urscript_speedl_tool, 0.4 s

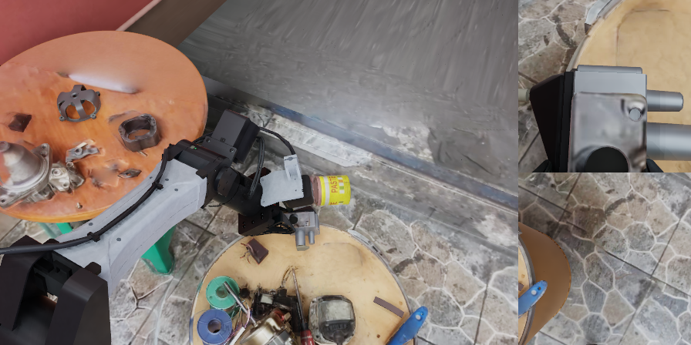R 374 412 180, 0 90 45, 100 0 1, 98. L 49 632 323, 68 73 -1, 4 -4 -100, 37. Camera 705, 0 83 55, 100 0 0

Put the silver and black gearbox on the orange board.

speedl(in_tool([0.000, 0.000, 0.000, 0.00, 0.00, 0.00]), a=5) # right
rq_move(0) # right
speedl(in_tool([-0.024, -0.089, -0.073, 0.53, 0.05, -0.42]), a=5) # left
rq_move(255) # left
